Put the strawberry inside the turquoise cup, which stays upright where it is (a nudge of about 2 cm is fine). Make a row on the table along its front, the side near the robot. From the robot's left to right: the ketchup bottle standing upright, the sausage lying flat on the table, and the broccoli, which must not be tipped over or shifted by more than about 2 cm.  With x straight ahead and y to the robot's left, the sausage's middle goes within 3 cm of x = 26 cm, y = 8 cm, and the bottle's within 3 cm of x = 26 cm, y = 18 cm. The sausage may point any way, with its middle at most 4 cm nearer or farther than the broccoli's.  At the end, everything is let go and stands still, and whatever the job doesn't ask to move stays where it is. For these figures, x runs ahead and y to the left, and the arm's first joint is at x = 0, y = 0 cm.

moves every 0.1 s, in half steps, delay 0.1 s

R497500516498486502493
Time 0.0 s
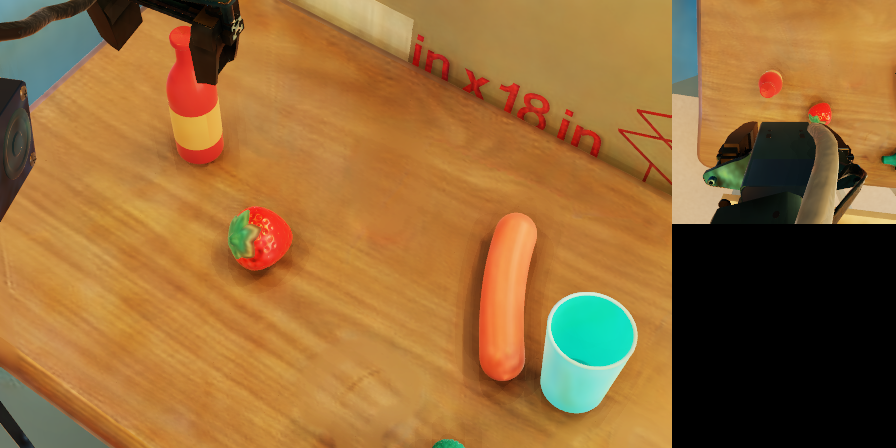C555 R475615356504600504411501546051

R487500535496466504493
R488504543494464502500
R485510539494472504500
R483508534496476504500
R484506523498484502500
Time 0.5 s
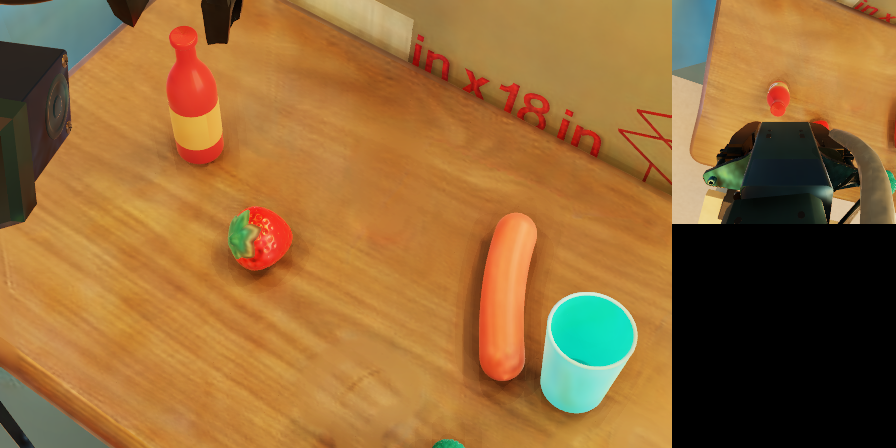C555 R476615362503600501404502528044

R485508515500488502500
R487512513500490504500
R487512513500490502500
R487510515500490502500
R485512515500490502500
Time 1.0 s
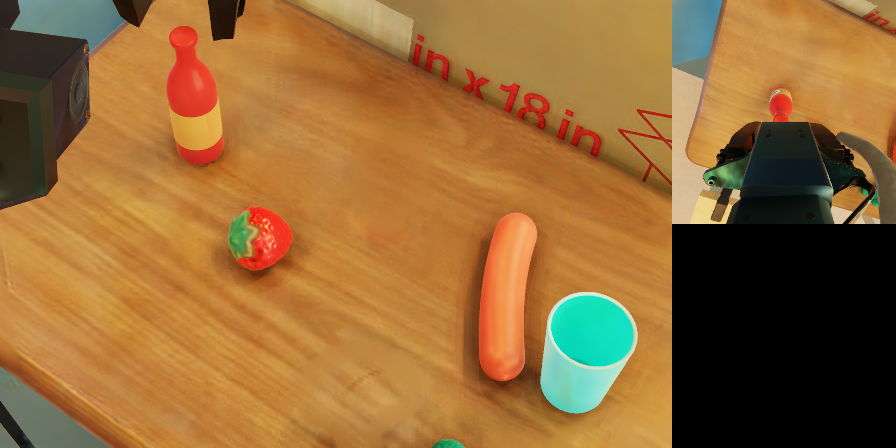C555 R476618365502600499403502523044

R487510513500492502500
R487506509500494502500
R487500507502494502500
R487498507502494502500
R487498507502494502500
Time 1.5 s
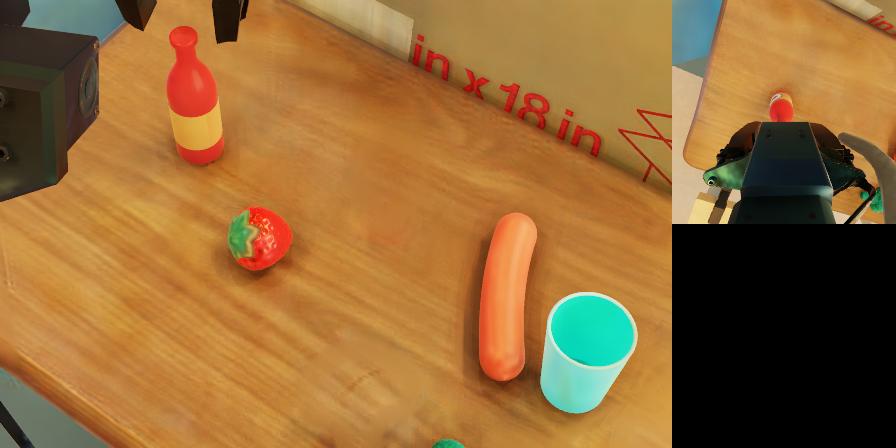C555 R476619366502600498402502522044

R486498505502494502500
R486498505502494502500
R488498505
R490498505
R494500501
hold
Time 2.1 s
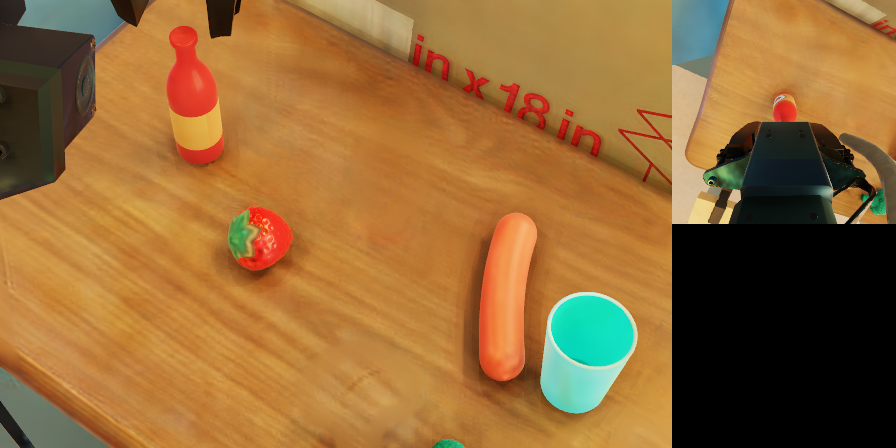C555 R475619367501600499402501520044

hold
hold
R508518495
R513538491
R513542489
R509538491
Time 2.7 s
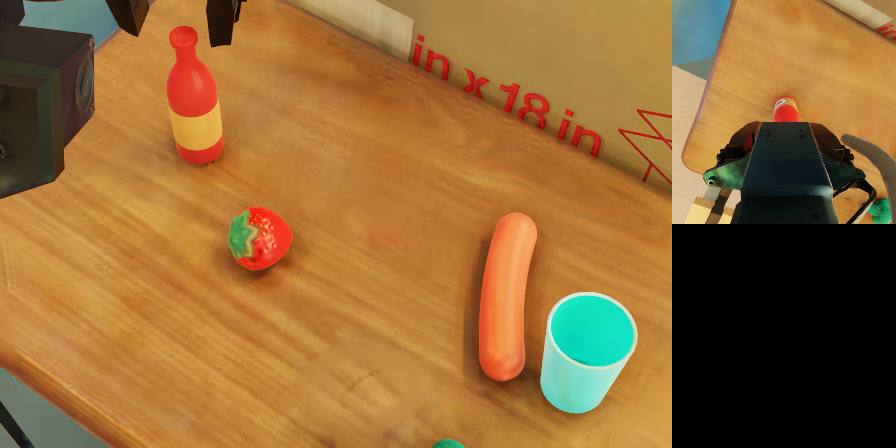C555 R475622367501600501402501518044

R506524496498502500460
R505512494496502500460
R504506496498502502472
R504504496498500502487
R506504496498500500487
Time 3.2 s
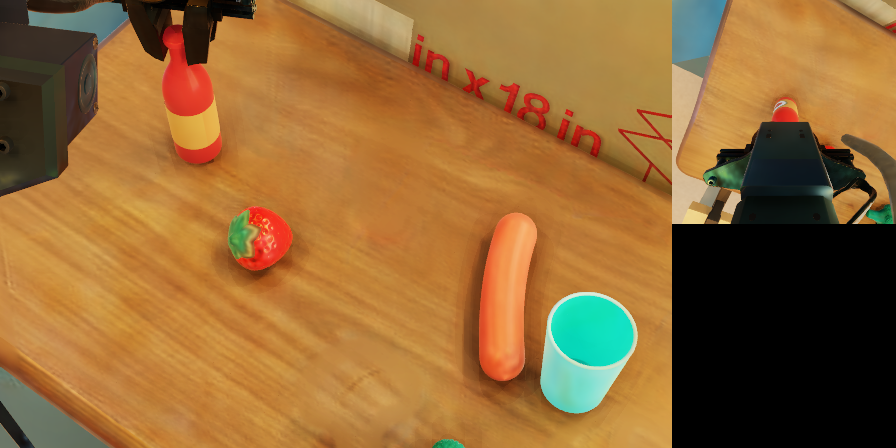C555 R475626367501600501401501517014

R504504496498502500487
R502492496
R500478498
R498464500
R498452502
R501462506
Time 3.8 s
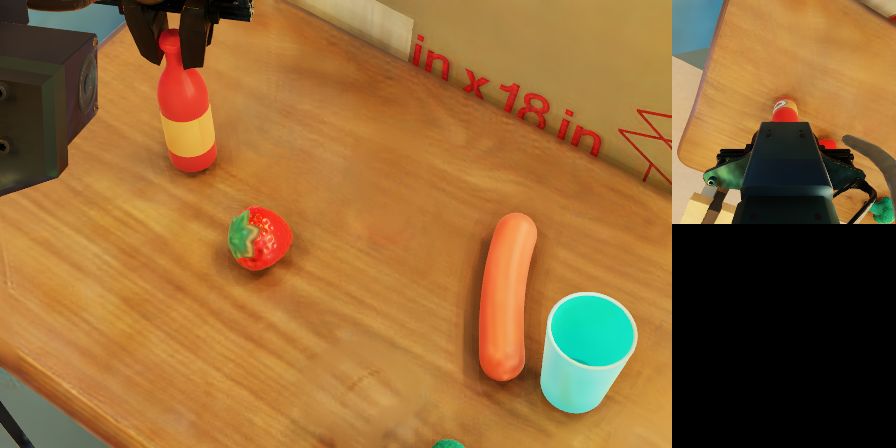C555 R474624365500600497401500517014

R501478506
R502486504
R502488504
R502486502
R500486504
R500490504
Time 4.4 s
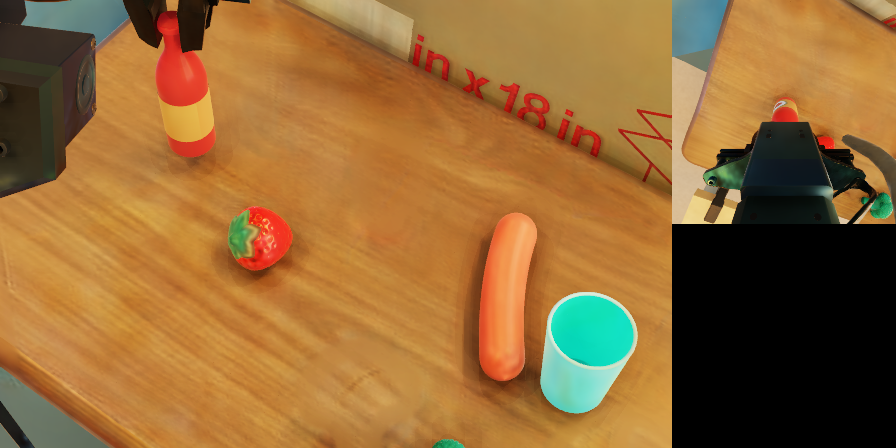C555 R474622366500600498401500517014

R500494500
hold
hold
hold
hold
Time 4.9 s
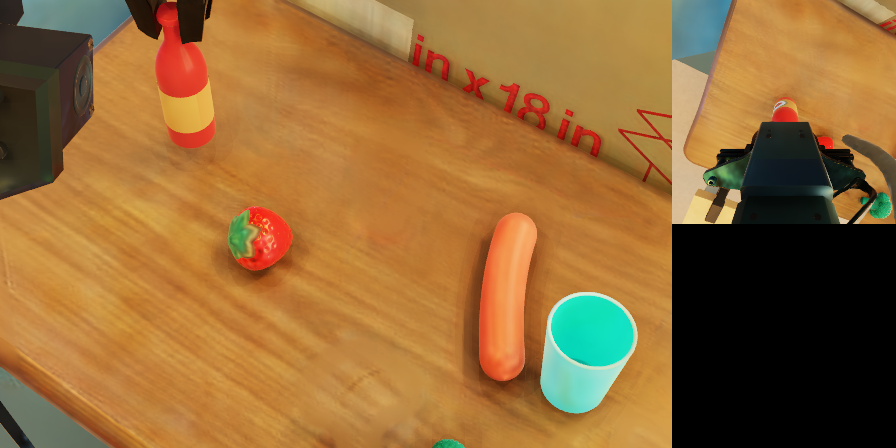C555 R475620366500600499401500517014

hold
R488504479
R475506460
R465506445
R463506439
R459504443
R466502453
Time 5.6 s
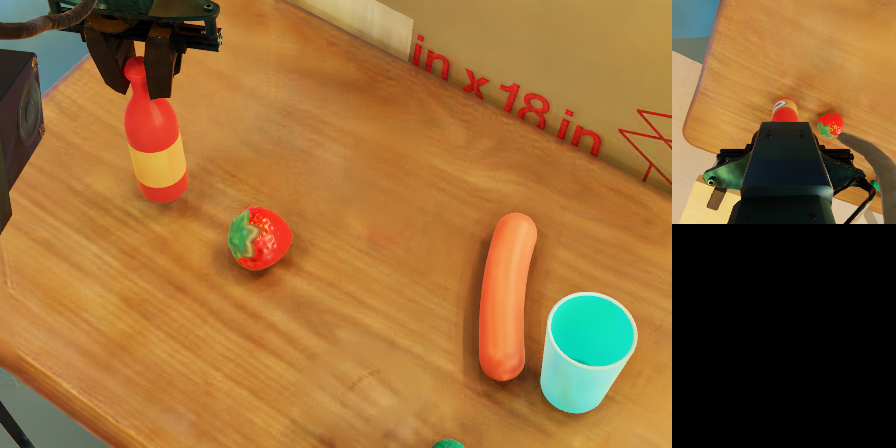C555 R470622355500600498402500518014

R480502476
R482506481
R484514477
R484516475
R484514481
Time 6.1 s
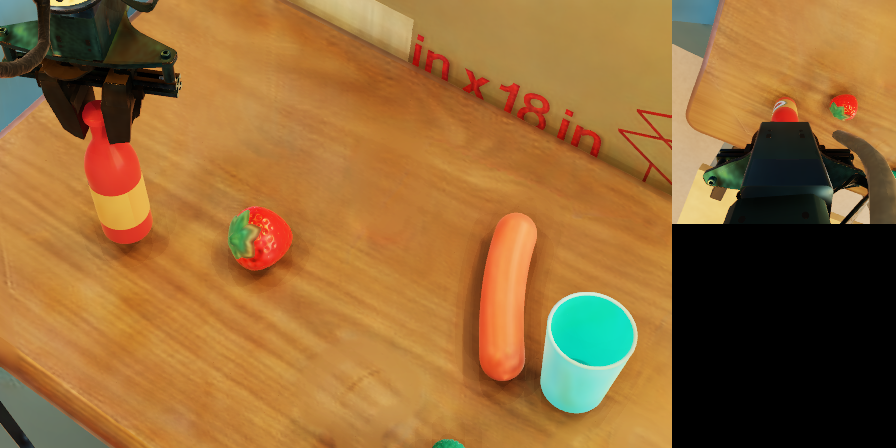C555 R465623348500600498402500518014

R489510485
R491508487
R493512493
R494516495
R496518494
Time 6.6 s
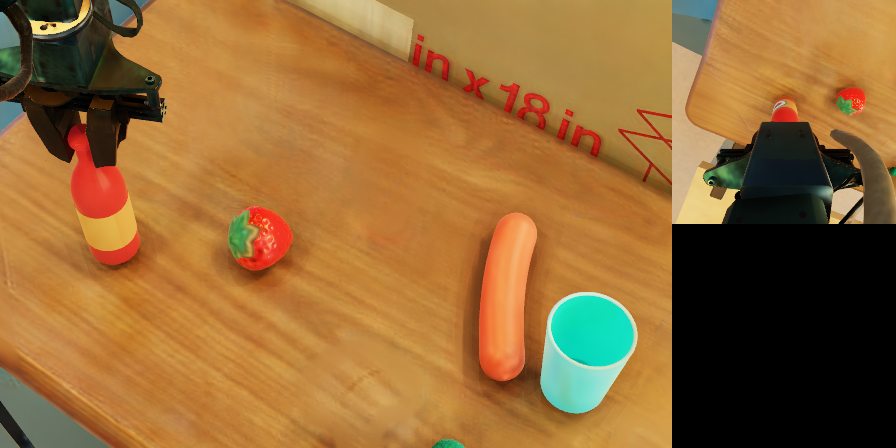C555 R464625346500600499402500518014

R496516494
R496512496498500498520
R496510496498500498520
R496508496498498500514
R496506496
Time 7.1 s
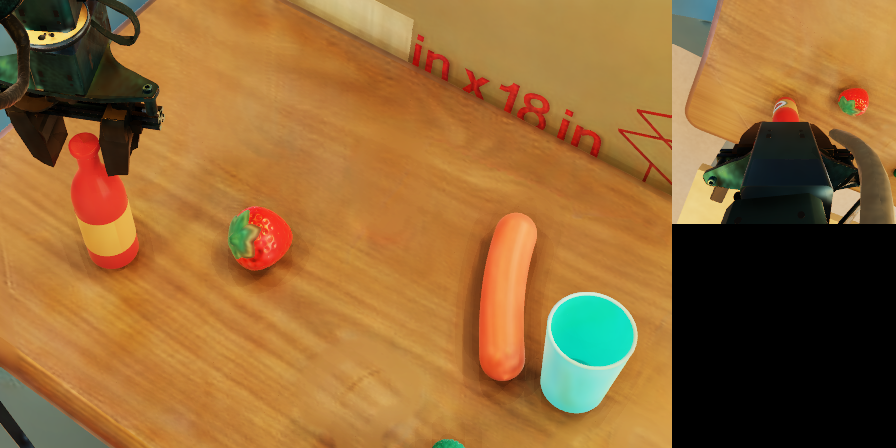C555 R463626346500600500402500518032

R498508496
R498508496
R498506498
R498504498
hold
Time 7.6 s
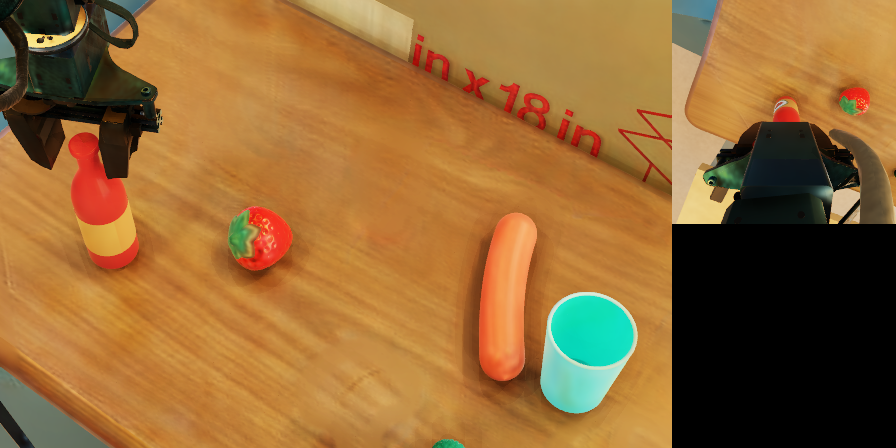C555 R463626346500600500402500518032

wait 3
R500482500
R500462500
R508434501
R517412507
R543440506508502499519
R567478504508502499519
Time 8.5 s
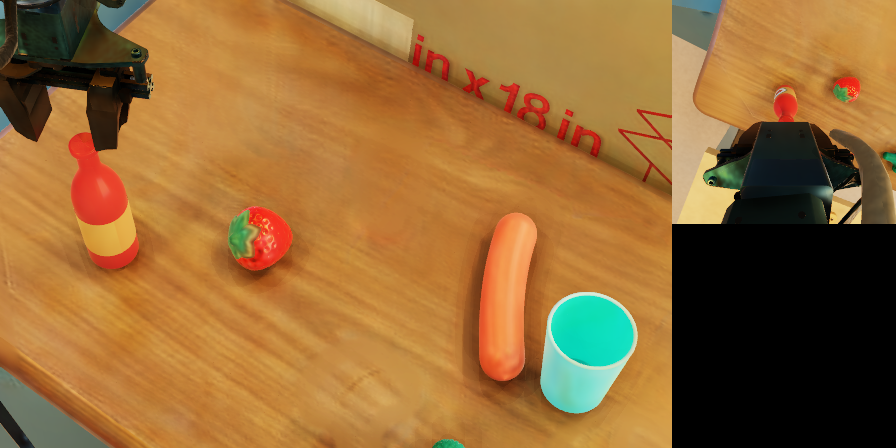C555 R463617345500600497401500516037

R574516500502506500510
R576534500500508500500
R572540498502506500500
R548532494498506500500
R540538493496506500500
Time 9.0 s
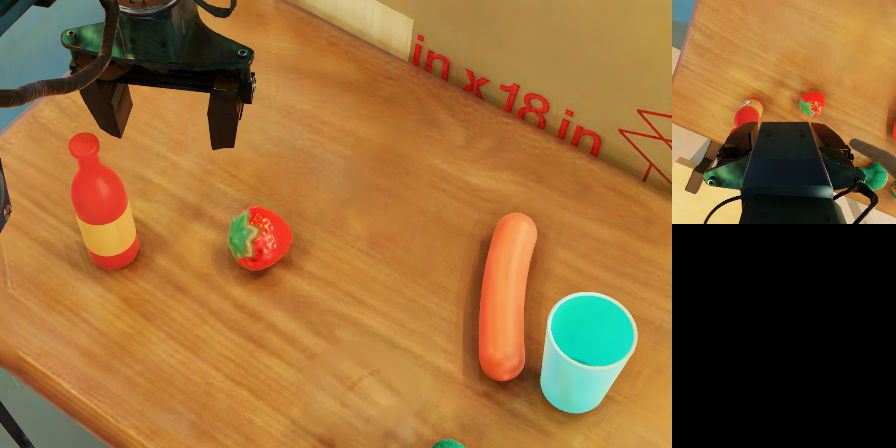C555 R477620345501600501401501515050

R538546499
R538550493
R534542493
R526526496
R518522495
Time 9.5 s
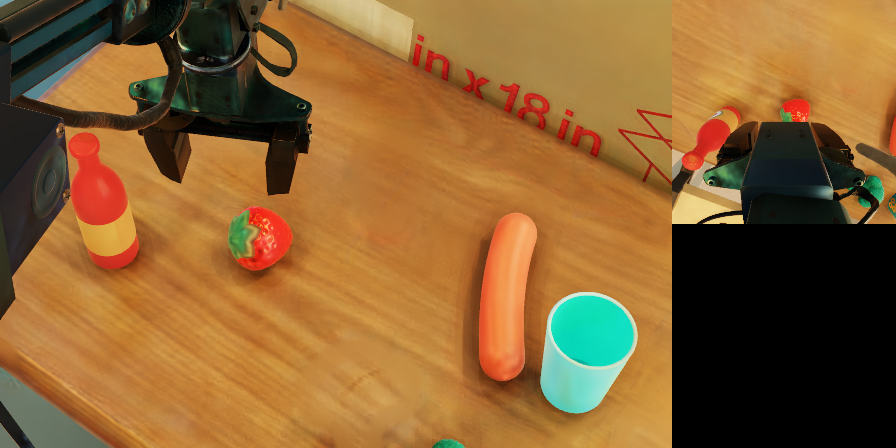C555 R484629345501600500401501516050

R512524495
R510524495
R508520497
R510518497
R510518497
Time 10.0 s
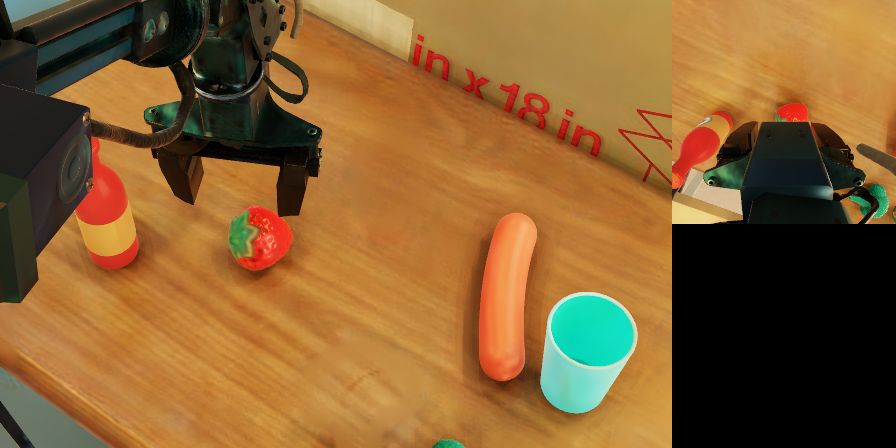C555 R485634345501600500401501516050

R510518495
R508516495
R508510495
R508506497
R508504497
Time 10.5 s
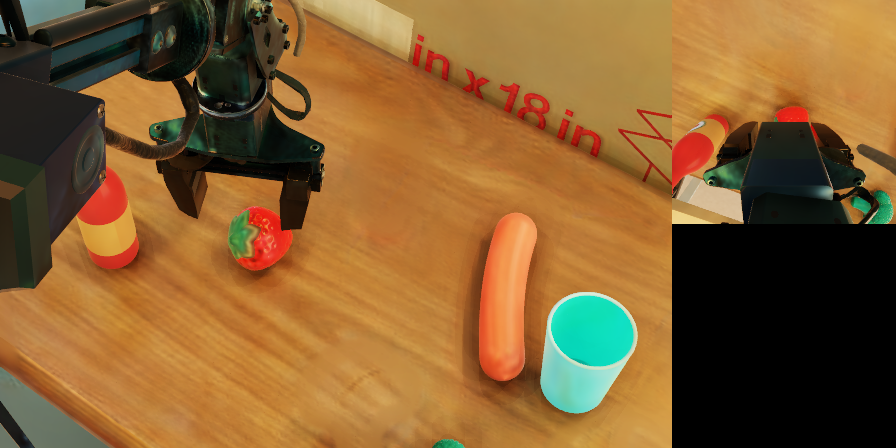C555 R485637345501600500401501516050

R508502497
R508502497
R508502497
R506502498
hold
hold
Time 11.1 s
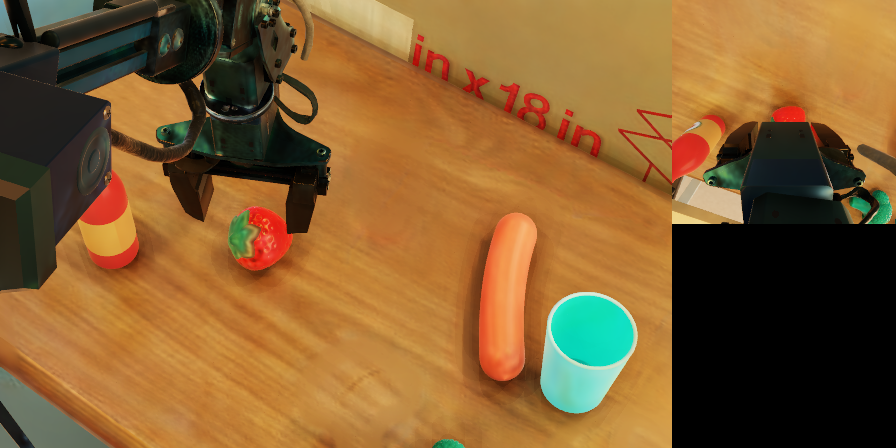C555 R486638344501600500401501517050

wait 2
R502516500
R506532499
R506536498
R502532498
R500522498
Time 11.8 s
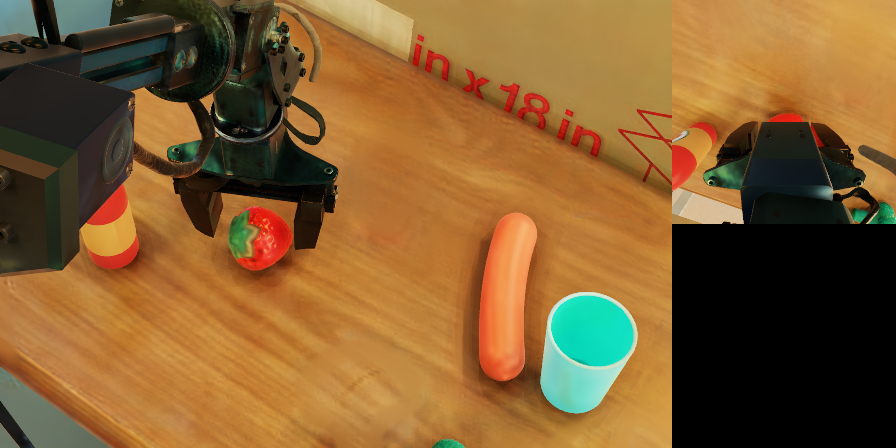C555 R487643345501600500401501517050

R498518498
R500508500500500500460
R500502498500500500460
R500500498500500500464
R500500500500500500466
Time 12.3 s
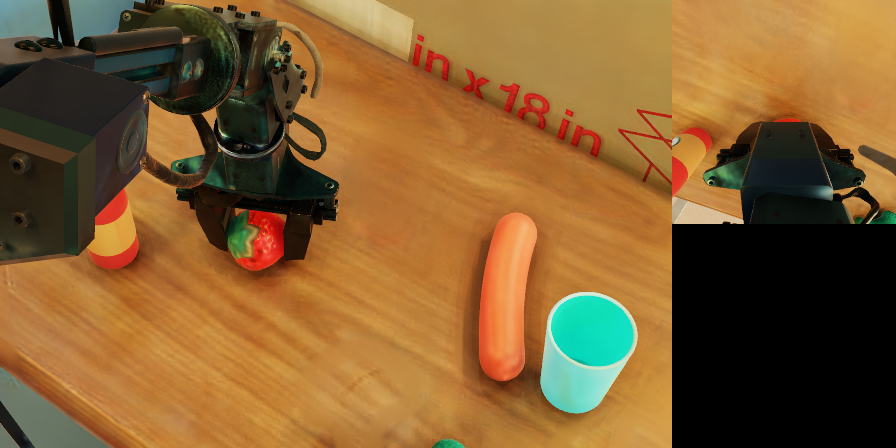C555 R487646345501600500401501517035

R500500500500500500467
R500500500500500500467
R498480500
R496458502
R497440506
R497426512
R497446514506500499490
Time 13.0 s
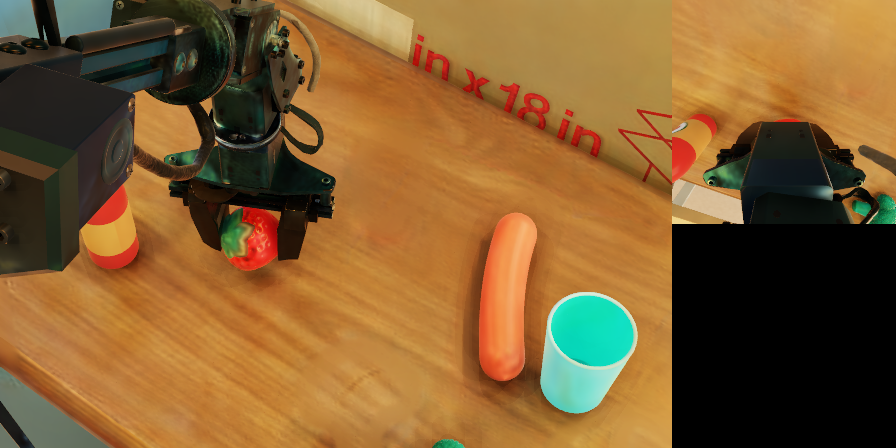C555 R486641343499600496401500517035

R499472514508500499490
R497488508
R497490508
R497490508
R497490508
R497490506
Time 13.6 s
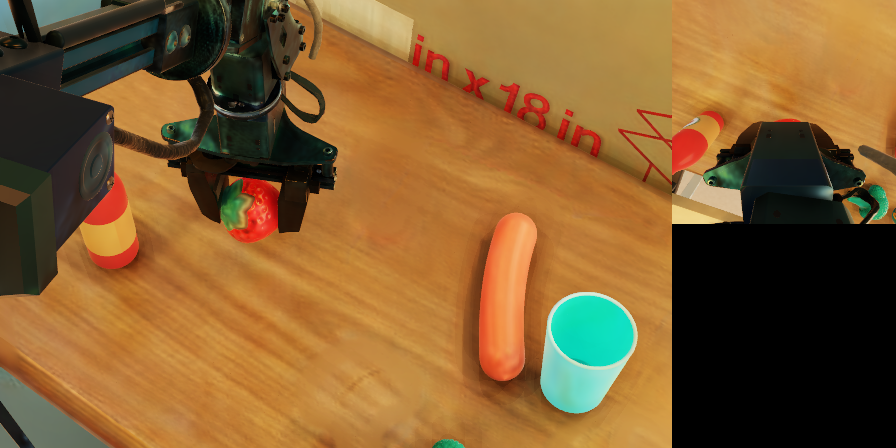C555 R487636344500600498402500517035

R501494506
R500496502
hold
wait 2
R519496492
R537494483
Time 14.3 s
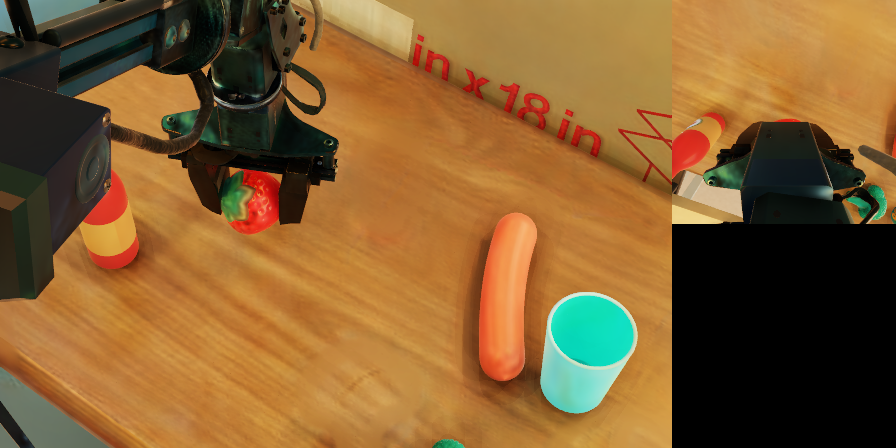C555 R487635344500600499401500517035

R554488475
R572484468
R575484466
R577484465
R575486466
